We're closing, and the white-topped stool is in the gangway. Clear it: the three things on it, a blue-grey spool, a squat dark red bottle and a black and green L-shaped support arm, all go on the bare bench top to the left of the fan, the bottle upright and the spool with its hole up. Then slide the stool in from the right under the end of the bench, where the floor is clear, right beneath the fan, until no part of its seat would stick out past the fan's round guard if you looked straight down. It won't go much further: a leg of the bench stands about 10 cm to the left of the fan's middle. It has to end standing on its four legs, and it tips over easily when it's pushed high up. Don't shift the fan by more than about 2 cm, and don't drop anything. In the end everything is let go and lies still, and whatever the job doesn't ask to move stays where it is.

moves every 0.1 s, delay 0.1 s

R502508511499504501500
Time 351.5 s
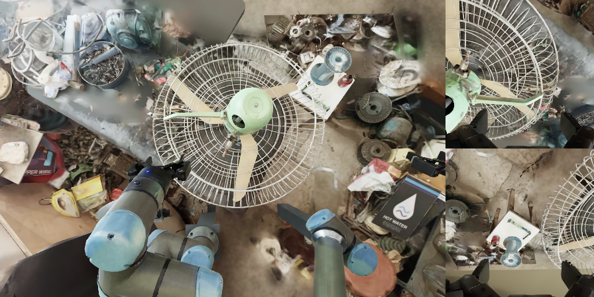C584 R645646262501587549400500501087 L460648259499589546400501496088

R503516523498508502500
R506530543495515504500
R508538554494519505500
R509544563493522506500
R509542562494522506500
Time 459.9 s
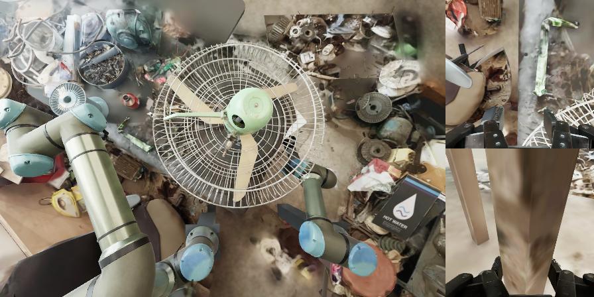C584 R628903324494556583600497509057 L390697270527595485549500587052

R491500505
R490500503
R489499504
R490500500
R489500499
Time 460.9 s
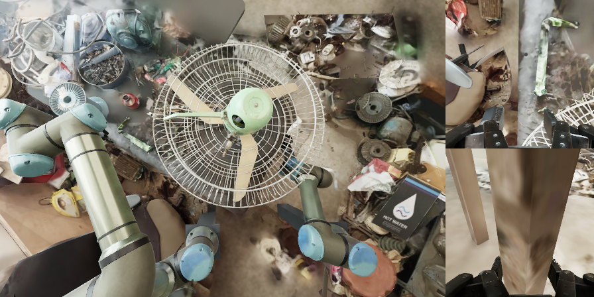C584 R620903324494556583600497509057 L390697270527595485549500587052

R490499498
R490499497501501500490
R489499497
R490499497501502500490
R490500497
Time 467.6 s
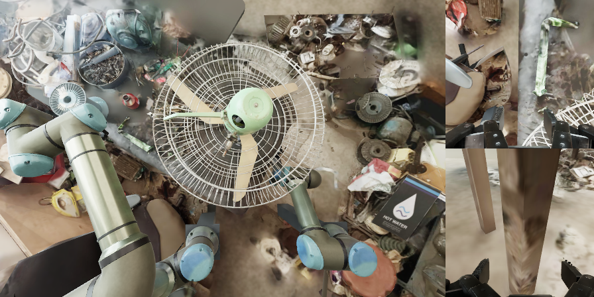C584 R600903304493556583600499509087 L390697270527595485549500587052

R540497500500485500500
R540498499500484500500
R540498499500484500500
R540497499500484500500
R540497500500484501500
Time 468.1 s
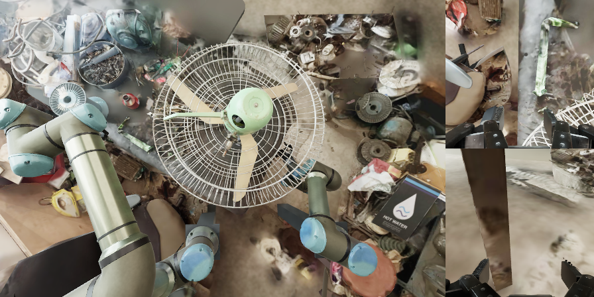C584 R618902303471555578593499536087 L390697270527595485549500587052

R540497500500484500500
R540497499500484500500
R540497499500484500500
R533498499500487501500
R525499499500490500500
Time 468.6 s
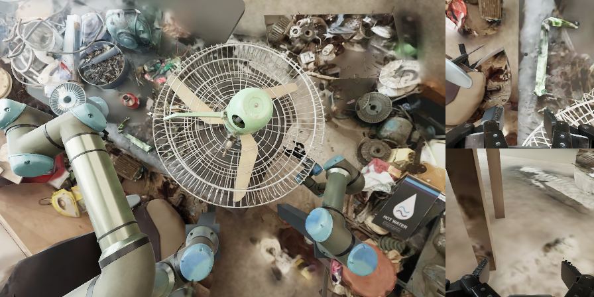C584 R635900303452555568581499558087 L390697270527595485549500587052

R513500499500495500500
R506500499
hold
hold
hold
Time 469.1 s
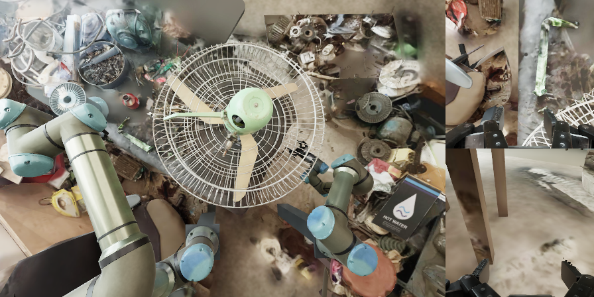C584 R638900303448554566579499562087 L390697270527595485549500587052

hold
hold
hold
hold
hold
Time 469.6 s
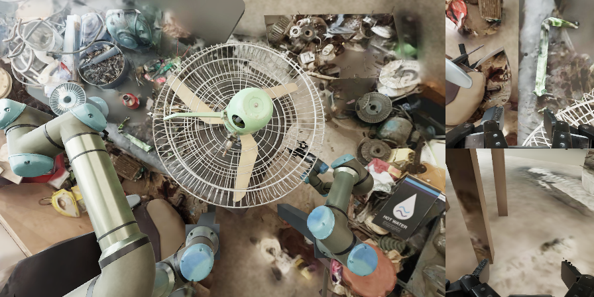C584 R639900303449555566579499562087 L390697270527595485549500587052

hold
hold
hold
hold
hold
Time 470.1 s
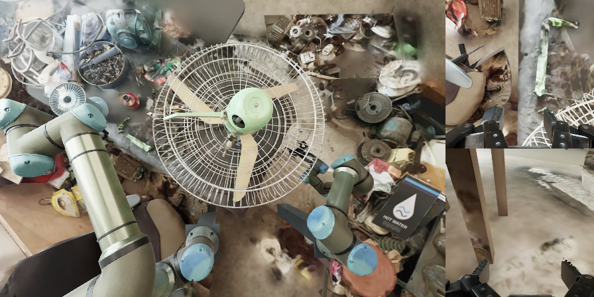C584 R639900303449555566579499562087 L390697270527595485549500587052

done
